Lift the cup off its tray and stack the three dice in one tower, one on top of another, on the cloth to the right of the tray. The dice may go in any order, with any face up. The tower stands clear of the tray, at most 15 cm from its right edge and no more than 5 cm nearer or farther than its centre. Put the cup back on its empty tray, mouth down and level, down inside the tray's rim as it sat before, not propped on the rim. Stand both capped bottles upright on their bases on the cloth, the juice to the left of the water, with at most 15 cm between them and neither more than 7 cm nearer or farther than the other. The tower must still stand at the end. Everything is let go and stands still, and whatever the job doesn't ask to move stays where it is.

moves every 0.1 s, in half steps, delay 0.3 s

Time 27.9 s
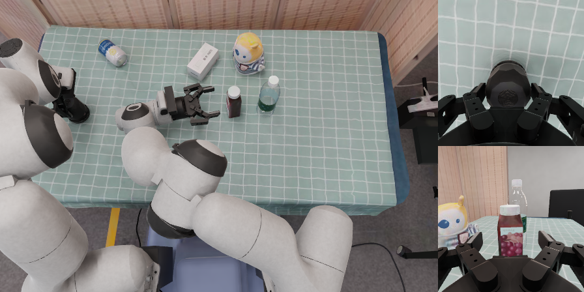C571 R494739372598500520520500402085e477663281 L362751374500600500503499400069e406620288

L501484504
L500470506
L499466540
L497476568
L495512604
L497538618
L495544610
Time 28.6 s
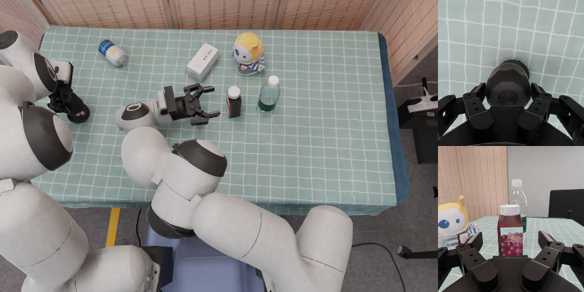C571 R494739372598500520520500402085e477663281 L362745378500600500503500400069e407621289

L497534595
L496514564
L497508545
L498504521
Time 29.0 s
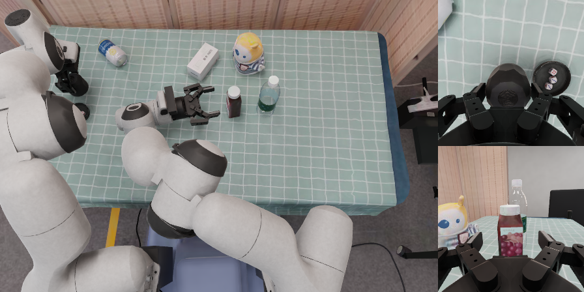C571 R494739372598500520520500402085e477663281 L361752400499600499503499400069e405635301

L498502509
hold
hold
hold
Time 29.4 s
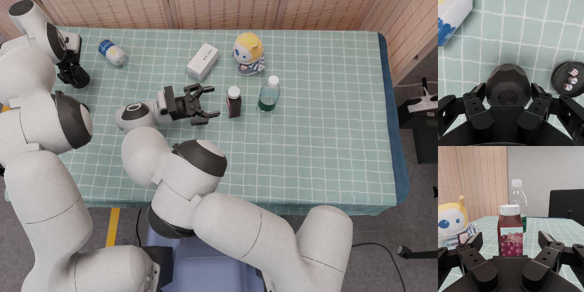C571 R494739372598500520520500402085e477663281 L361753407499600499503499400069e403644306

hold
hold
hold
hold
